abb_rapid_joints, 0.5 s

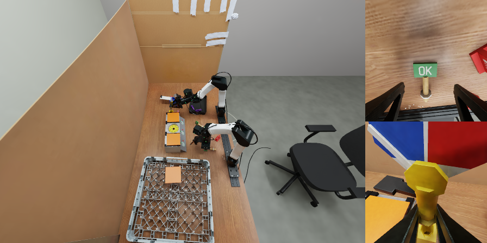R joints -6 100 43 40 -19 -6, 478 -249 166, 94 22 -26, 23 -97 1, 23. L joints -34 93 52 -54 6 -24, 186 101 57, -13 -4 -99, -17 -98 6, 71. Camera 379 622 1060, 0 -61 -79, -100 0 0
T_ROB_R: MoveAbsJ [-5.8,99.7,43.4,40.5,-19.0,-5.9], vmax, fine, tool0;
T_ROB_R: g_MoveTo 23.2;
T_ROB_L: MoveAbsJ [-34.5,92.7,52.0,-54.5,5.6,-23.8], vmax, fine, tool0;
T_ROB_L: g_MoveTo 71.1;

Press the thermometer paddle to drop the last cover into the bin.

T_ROB_R: MoveAbsJ [-5.8,99.7,43.5,40.5,-18.9,-6.0], vmax, fine, tool0;
T_ROB_R: g_MoveTo 0.0;
T_ROB_L: MoveAbsJ [-34.5,93.0,51.6,-53.8,4.3,-23.9], vmax, fine, tool0;
T_ROB_L: g_MoveTo 72.4;
